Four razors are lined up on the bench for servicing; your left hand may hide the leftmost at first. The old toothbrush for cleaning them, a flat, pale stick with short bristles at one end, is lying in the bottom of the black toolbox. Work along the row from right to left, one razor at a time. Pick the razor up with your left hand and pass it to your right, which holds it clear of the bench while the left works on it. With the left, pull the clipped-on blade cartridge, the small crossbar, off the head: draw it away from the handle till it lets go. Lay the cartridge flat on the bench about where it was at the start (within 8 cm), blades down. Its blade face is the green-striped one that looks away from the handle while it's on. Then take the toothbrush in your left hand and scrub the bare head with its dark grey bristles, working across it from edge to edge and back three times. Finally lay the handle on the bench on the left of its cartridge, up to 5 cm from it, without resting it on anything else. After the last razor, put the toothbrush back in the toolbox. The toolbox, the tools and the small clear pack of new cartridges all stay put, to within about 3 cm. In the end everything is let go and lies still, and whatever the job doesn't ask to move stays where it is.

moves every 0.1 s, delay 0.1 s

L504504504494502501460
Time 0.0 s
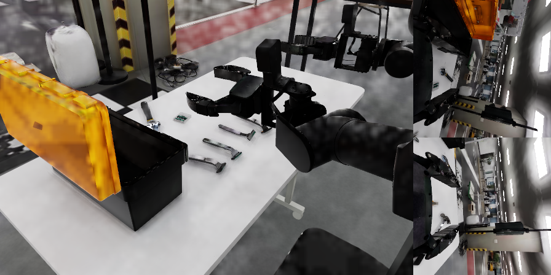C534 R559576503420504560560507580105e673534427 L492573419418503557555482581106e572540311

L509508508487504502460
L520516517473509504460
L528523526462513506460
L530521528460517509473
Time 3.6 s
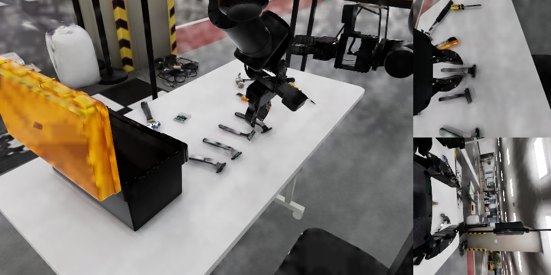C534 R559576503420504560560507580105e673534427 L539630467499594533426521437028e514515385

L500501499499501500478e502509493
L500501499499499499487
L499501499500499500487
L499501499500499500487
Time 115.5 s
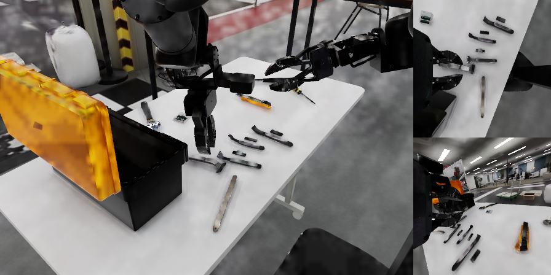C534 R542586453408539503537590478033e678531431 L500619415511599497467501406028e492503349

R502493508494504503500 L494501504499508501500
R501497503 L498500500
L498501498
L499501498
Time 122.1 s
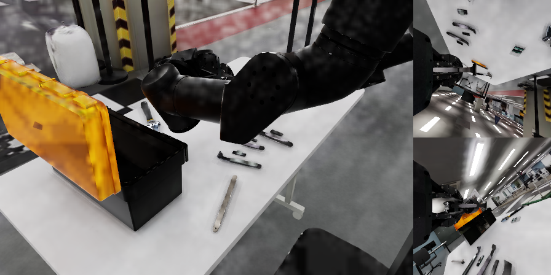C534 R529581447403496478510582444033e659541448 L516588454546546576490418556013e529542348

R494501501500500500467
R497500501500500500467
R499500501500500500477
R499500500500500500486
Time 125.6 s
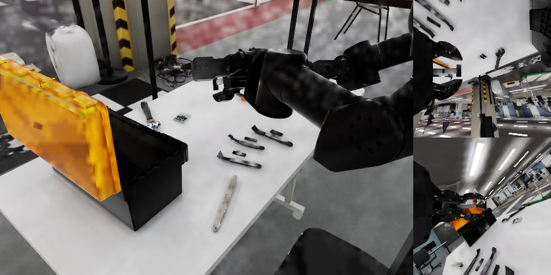C534 R526581446403496478510582444015e657542447 L506594459466556576490418556059e561548333

L499500502500501500460e480499495
L500499502499501501460
L501500501500500501462
L501500501500500500462
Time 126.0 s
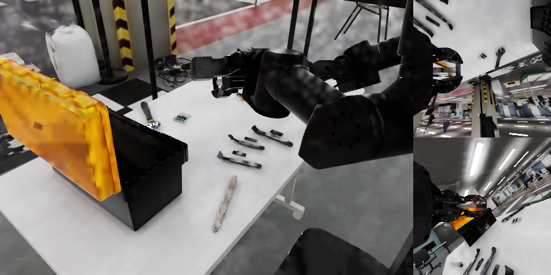C534 R526581447403496478510582444015e657542447 L506594460467556576490418556039e557548332

L501501500500500500462
L499501501
L497501502
L492504504
L487506506e479499504
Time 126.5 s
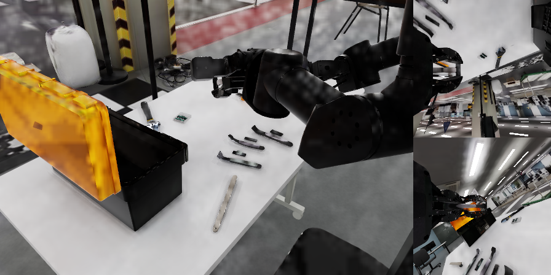C534 R526581447402497478510582444015e657542447 L505594461467556576490418556039e556548333

L486505505e476498503
L489502505
L495500504
L498500501
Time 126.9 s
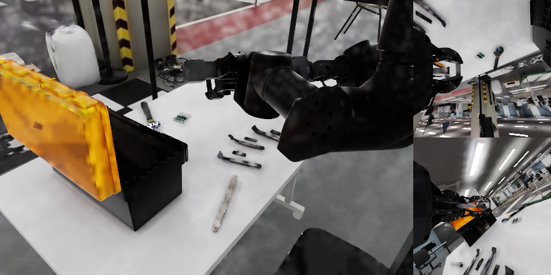C534 R526581447403496478510582444015e657542447 L501596462467556576490418556039e550547334

hold
hold
L495499498500501500490
L490498495499502501490
L487501484496511506490
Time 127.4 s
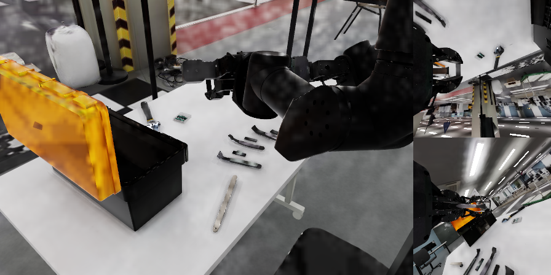C534 R526581446403496478510582444015e657542447 L500596462468557576491418557039e548546333

L490505476493520510490
L496510469490528516490
L507512469489535518490
L513516467488537519490
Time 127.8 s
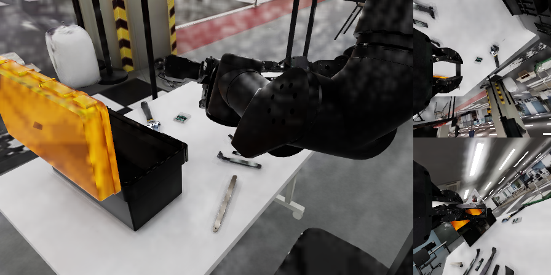C534 R526581446403496478510582444015e657542447 L500600452484561577524426563039e533540324

L511516467488537519490
L513517467487537518490
L511516468487536519490
L512516468488537519490
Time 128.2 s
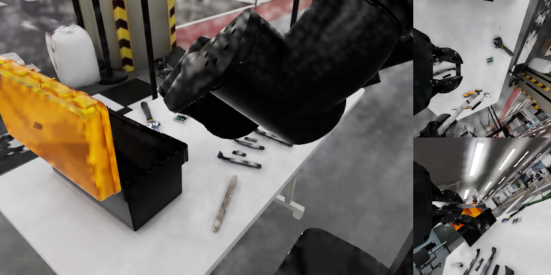C534 R526581446403496478510582444015e657542447 L506608437507574567573451547039e516529320

L515515469488537518490
L514515468488537518490e484488510
L515515469488538518490e486490512
L515516469488536517490
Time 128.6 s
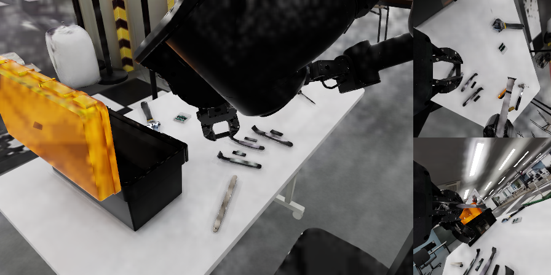C534 R526581446403496478510582444015e657542447 L511616423515588545598480505039e508523323

L516516470488536517490
L513522476491527513490
L511526485494518508490
L507526492497509503490
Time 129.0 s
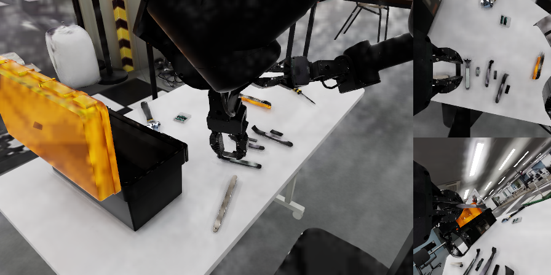C534 R526581446403496478510582444015e657542447 L516624413511596525593499464039e503520329

L503522498
L500514499
L502508499
L502503501500500500516
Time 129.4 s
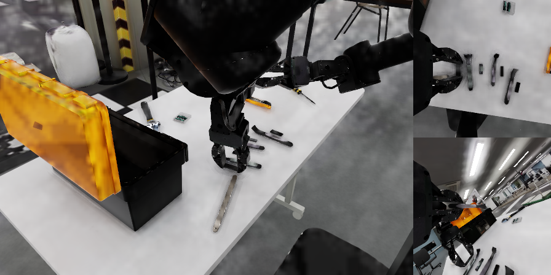C534 R526581446403496478510582444015e657542447 L517631411510597523592500460039e504522332

L502502500500500500516
L501501500500500500514
L501500501500500500506
hold
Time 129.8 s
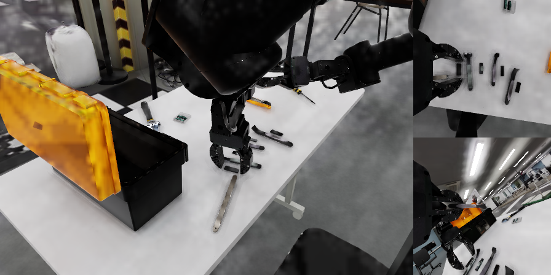C534 R526581446403496478510582444015e657542447 L517632411510597523592500460052e504522332

hold
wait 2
L500494499
L499487499
L495478489501499500477
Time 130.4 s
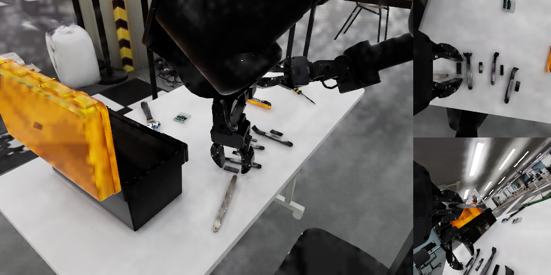C534 R526581446403496478510582444015e657542447 L518631411510597522591499460053e504521330

L492472480501499500477
L489480459501497500483
L488487448502496499494
L488494437501496499500
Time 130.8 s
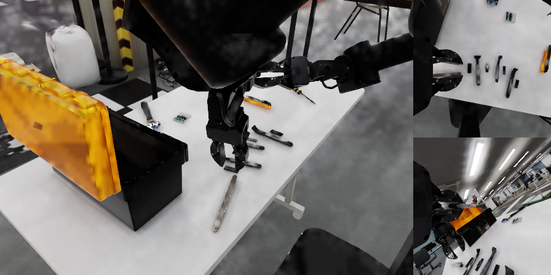C534 R526581446403496478510582444015e657542447 L514622399510596525593500462032e502514319

L489495440502496499500
L493498454501497499500
L496499469
L500499488
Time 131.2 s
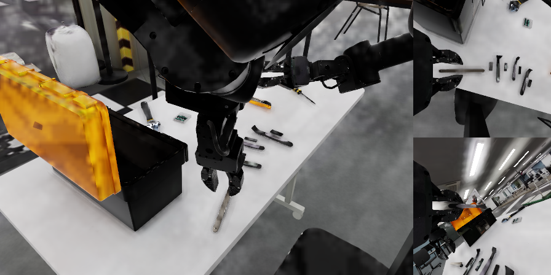C534 R526581446403496478510582444015e657542447 L510620379509596527594500467031e505502302

L501500495
L502500499
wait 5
L501505501500499500495
L502511502500499500495
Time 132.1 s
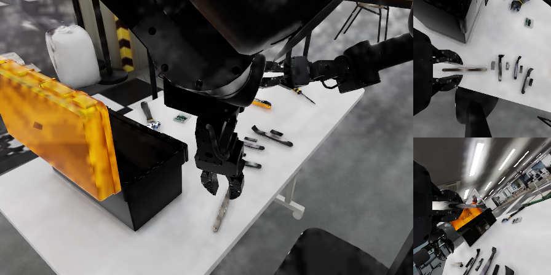C534 R526581446403496478510582444015e657542447 L510620377510596527594500467031e505501300

L502520505
L502526506
L502521505
L501515503
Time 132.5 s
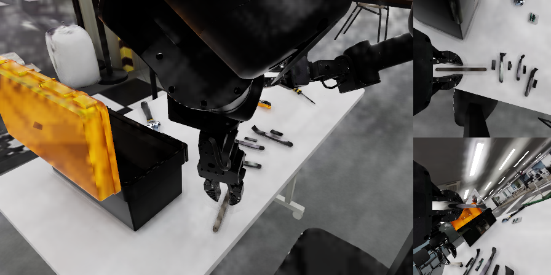C534 R526581446403496478510582444015e657542447 L511628379510596527595499468027e506506303

L499509502
L499506501
L499503501500500501473
L499502501500500501473
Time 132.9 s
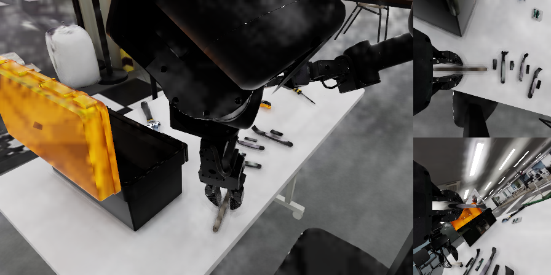C534 R526581446403496478510582444015e657542447 L511631379510596527595500468022e506508305

L500501501500500500483
L500501500500500500489
L500501500500500500489
L500501500500500500489
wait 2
R501502500506499499490 L500496500
R502504500512499497490 L500491500
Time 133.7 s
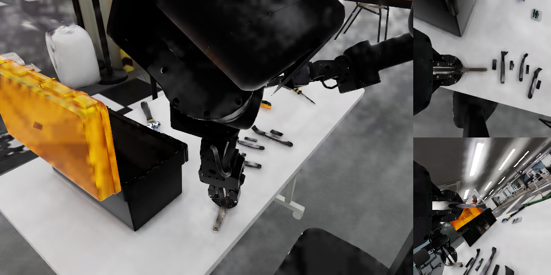C534 R526581446403497477510583445015e658541448 L511631379510596527595500467012e506508305

R505509502525498495490 L499478501
R507513501536496494490 L497468504
R508512502542496493490 L495462515504499499490
R508512501544496493490 L495461524506499498490
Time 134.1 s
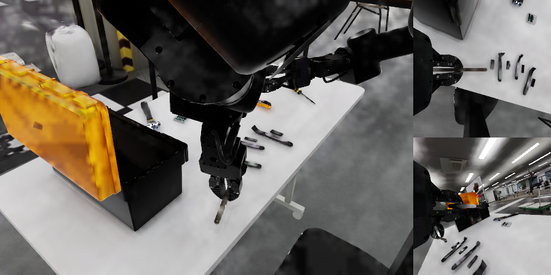C534 R528587447404516476520597485015e663539448 L512623380510596527595499468012e505504303

R508512499543495493490 L492463535508499497490
R508513497543495493490 L491465544509499496490
R508513497543495493490 L489467548510498496490
R508513495543495492490 L490466550511498496490
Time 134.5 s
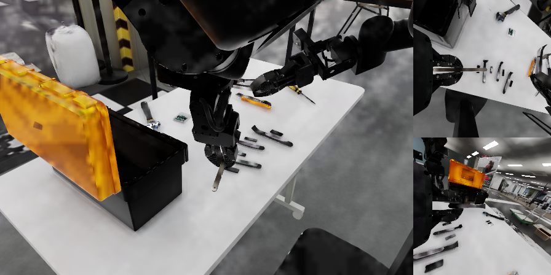C534 R531594448409540489529581550015e669536448 L510609393515592537595497469012e503500303

R508514495543495492490 L490467548511499495490
R507514494542495493490 L489467548511499495490
R507515494542495492490 L491474545509498497490
R507516495543495492490 L494480542507498497490e498514515
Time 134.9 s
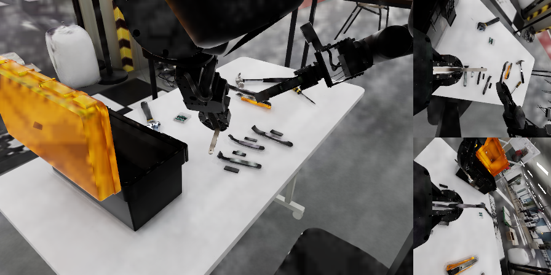C534 R535600449414549515532528591015e669536446 L507597412521584550595494471012e501502308

R506516495541495492490 L499494534505499498490e500518517
R506518495538495492490 L502505528503499499490
R504513496527496494490 L506512521
R503510496517497496490 L506514518
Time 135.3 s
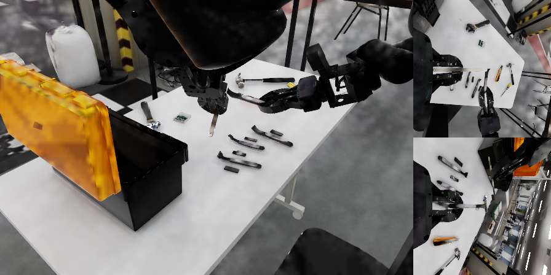C534 R537606449418543537526469592015e665539445 L507595426523580556596493471012e500508315

R500504499508499498490 L504511512
R500503499 L503507507
L500503503
hold
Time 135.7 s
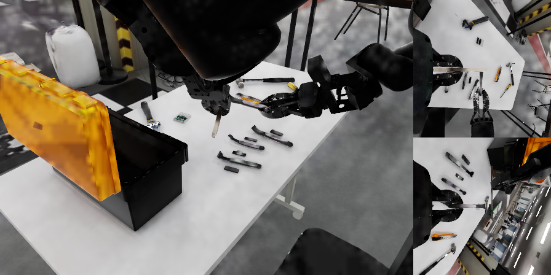C534 R538607448418541540523459588015e663540444 L509599430523580556596493471012e501512319

hold
hold
L500502501500500500508
L501504501
L502507502500500501500
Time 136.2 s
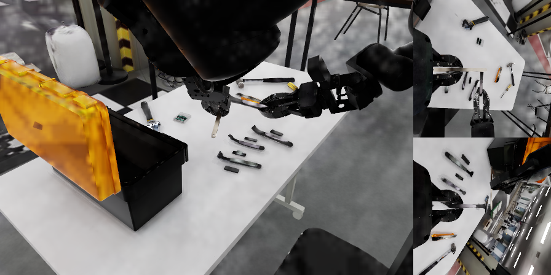C534 R538607448418541540523459588015e663540444 L509600430523580556596493472012e501513320

L503509503499499501500
L503506502
L502504501
L501500505
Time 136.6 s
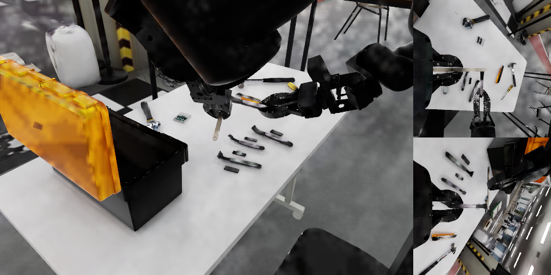C534 R538607448418541541523459588015e663540444 L510602431521581555596494472012e501514321

L503497509499500500500
L503495511498500501500
L502494511
L500496504
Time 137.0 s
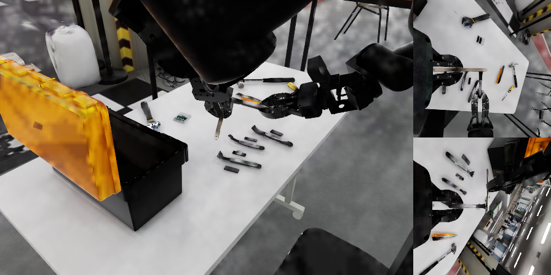C534 R538608448418541541523459588015e663540444 L511603434521582553596493473012e501515324

L497500496499501500500
L495504487
L494507482
L496507483498500501500
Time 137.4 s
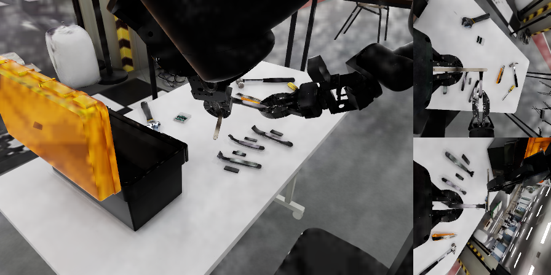C534 R538607448418541541523459588015e663540444 L510603432521582553596494472012e501515324

L499506487
L501500499
L502497505498500500500
L504492514
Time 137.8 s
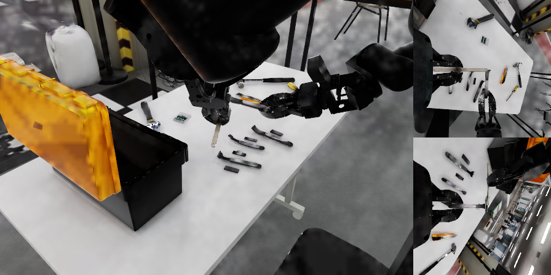C534 R538607448418541541523459588015e663540444 L509605428520584550596494472012e501514322

L504489521
L503490518500500501500
L501492513499500501500
L499496504
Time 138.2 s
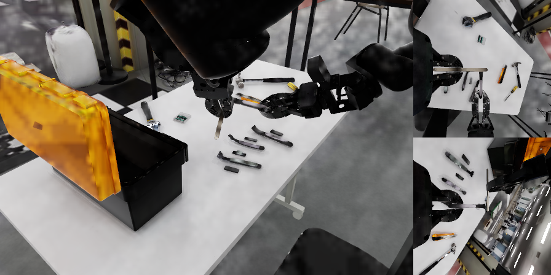C534 R538607448418541541523459588015e663540444 L511602434520585548596493472012e500515327

L497500497499500500500
L495505487
L495507481498500501500e504500487
L496507482e504501488
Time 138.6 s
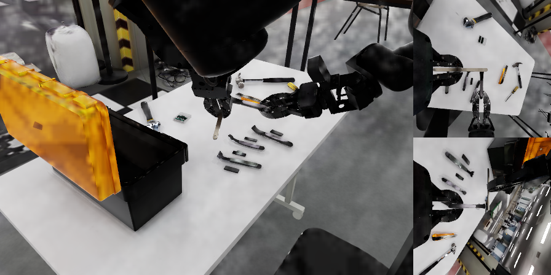C534 R538607448418541541523459588015e663540444 L509603431519586547596494472012e500515327

L499504489
L500500499499500500500
L502496506
L504491516499500500500
